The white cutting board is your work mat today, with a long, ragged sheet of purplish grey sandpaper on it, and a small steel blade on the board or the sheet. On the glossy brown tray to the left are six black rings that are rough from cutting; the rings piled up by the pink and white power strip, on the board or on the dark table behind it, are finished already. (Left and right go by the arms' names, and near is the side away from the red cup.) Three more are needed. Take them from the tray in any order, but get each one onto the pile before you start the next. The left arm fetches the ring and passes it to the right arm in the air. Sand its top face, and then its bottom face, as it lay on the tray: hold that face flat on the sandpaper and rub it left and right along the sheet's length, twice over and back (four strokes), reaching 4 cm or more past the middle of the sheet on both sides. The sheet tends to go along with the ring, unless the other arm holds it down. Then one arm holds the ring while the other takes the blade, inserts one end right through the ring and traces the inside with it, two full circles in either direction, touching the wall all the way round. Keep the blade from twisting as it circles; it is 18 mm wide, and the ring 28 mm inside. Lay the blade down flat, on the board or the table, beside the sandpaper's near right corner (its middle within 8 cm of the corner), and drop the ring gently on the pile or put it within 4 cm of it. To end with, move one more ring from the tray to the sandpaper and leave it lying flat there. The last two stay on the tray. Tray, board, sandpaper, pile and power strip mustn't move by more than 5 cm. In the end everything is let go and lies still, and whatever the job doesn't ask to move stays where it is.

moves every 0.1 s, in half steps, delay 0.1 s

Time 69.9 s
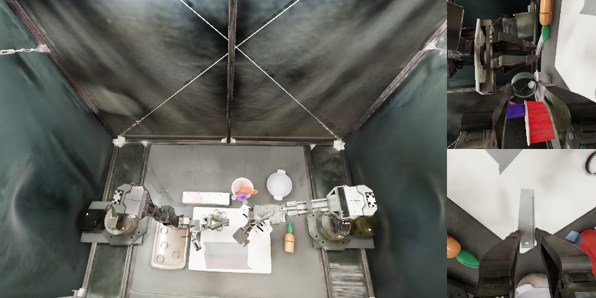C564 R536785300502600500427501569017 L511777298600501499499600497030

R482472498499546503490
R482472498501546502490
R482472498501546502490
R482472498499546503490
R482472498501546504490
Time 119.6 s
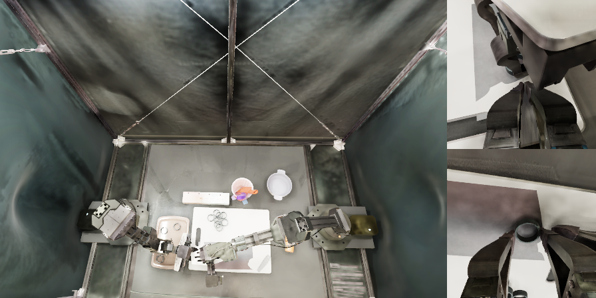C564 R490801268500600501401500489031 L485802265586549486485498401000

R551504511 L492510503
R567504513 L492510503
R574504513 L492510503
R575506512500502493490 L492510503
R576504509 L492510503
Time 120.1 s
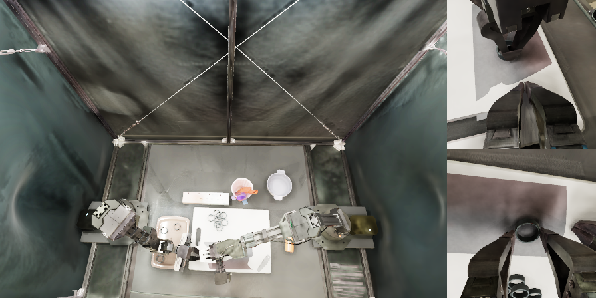C564 R498801270497600500401497489031 L485802265586549486485498401000

R578504508 L492510503
R578504508 L492510503
R578504508 L492510503
R577506506 L492510503
R574504503 L492510503
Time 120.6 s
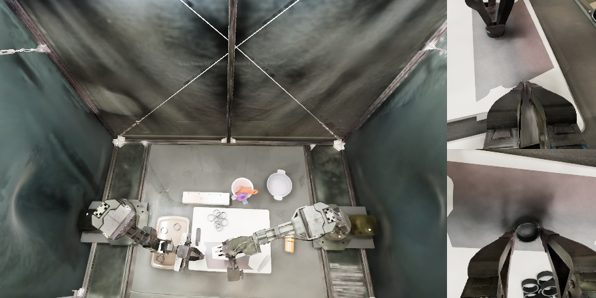C564 R511801273498600500401498490031 L485802265586549486485498401000

R565504500 L492510503
R557504498 L492510503
R539504498 L492510503
R528504495 L492510503
R523494494 L492498503
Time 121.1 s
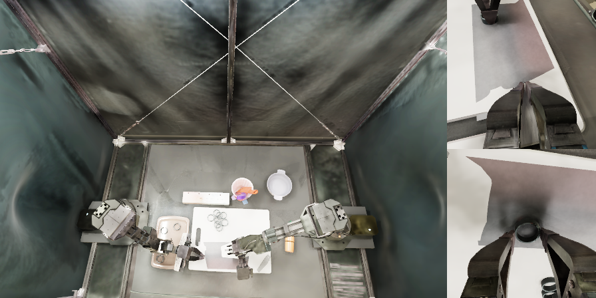C564 R519801274498600500401498490031 L485802265586549486485498401000

R520484494 L492488503
R517468496499500503490 L493474504501500502500
R508452497496500512490 L497460507
R499452503493502526490 L507454514499496491540
R494460509490502536490 L514456524498496487540
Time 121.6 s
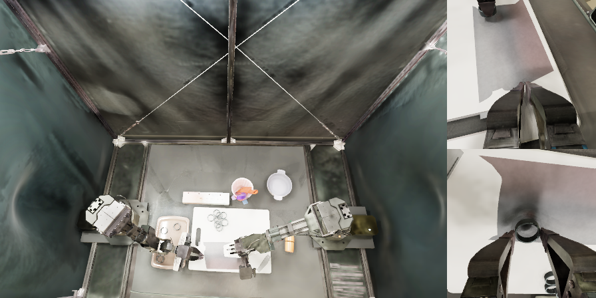C564 R521797275495600499401495490031 L485799265585551486485499401005

R491466516487504542490 L518460534499494484540
R490466521487506545490 L523456538498492482522
R488468522488506547490 L523456535498492479509
R490468521491504547490 L522456536498494479500
R490468521492504546490 L522454536498494479500
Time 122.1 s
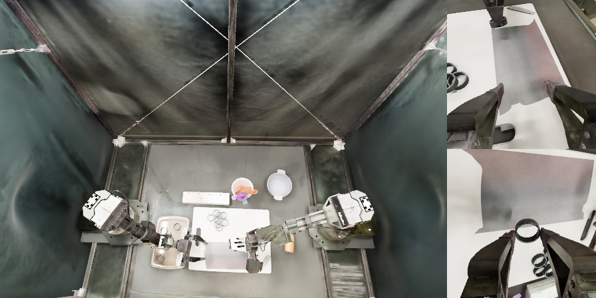C564 R518790278464593492407463494031 L489792271590542489489499401051

R490468521492506546490 L523454538497492481500
R491470523492506546490 L523452538497492481500
R490468524494506548490 L523452535498494479500
R488468525494506548490 L523452535497494478500
R490468524495506547490 L522454536497494478500
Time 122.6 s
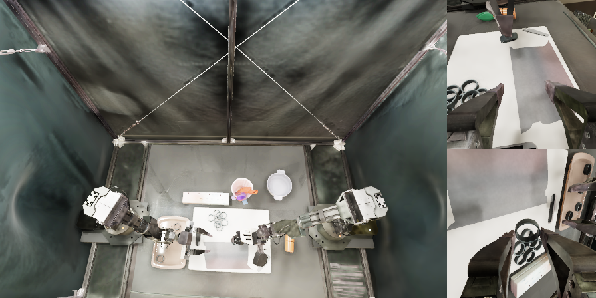C564 R515783283433573489426432499031 L494785278595532493493499400051

R490466524496508548490 L523452535498494479500
R491468526495510547490 L523452535498492479500
R490466528497510545490 L525452534497494478500
R491470530499508544490 L527446533496494476500
R491472530500508546490 L528448534499494477500
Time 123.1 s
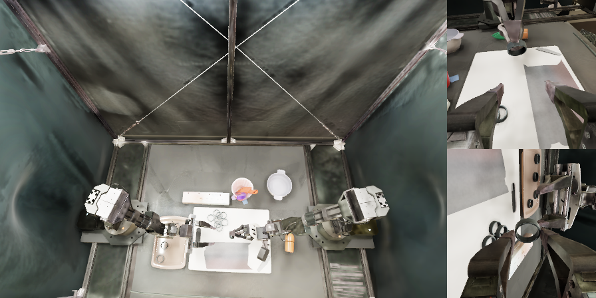C564 R512775288410544492456410504031 L498778285598520497497498400051

R491474530501508545490 L528450534500494478500
R490474528503508544490 L527452533498494479500
R492474527503508544490 L527450533497494478500
R495480525503508537490 L522458529499496481500
R499484520502506528490 L518464524500496483500
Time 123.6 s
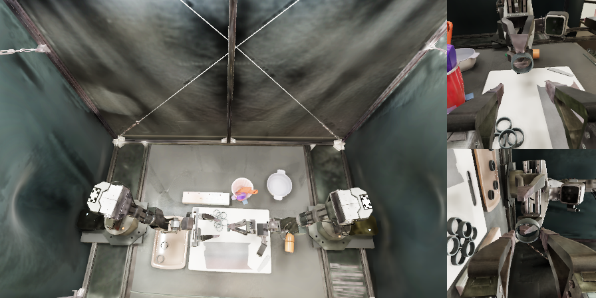C564 R509767294401510497490401503031 L503770292600508500500498400051

R501494512501504516490 L513472513499498488500
R504502507500502507490 L509478506499498491500
R504504502 L507482503500500493500
R504504502 L505484504498500494500
R503506501 L503484505
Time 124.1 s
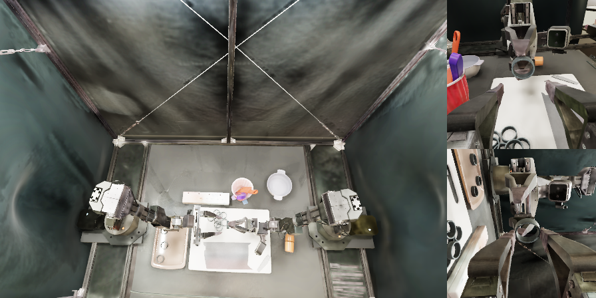C564 R509765296400499500501400502031 L504768294600504501501498400051

R503506501 L503486505
R504506499 L504486502
R503502501 L503490501
R503502501 L500492500
R502502499 L500494500
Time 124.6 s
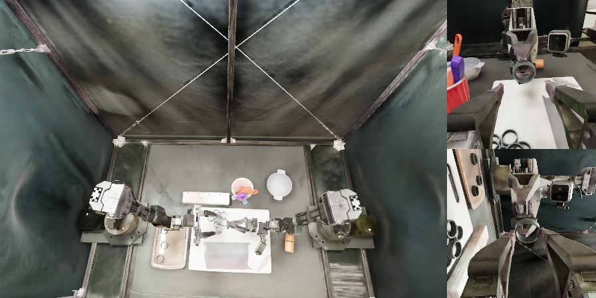C564 R509766296400500500500400502031 L505767294600502501501497400051

L500496500
hold
hold
L510498501
L517498500
L520500501
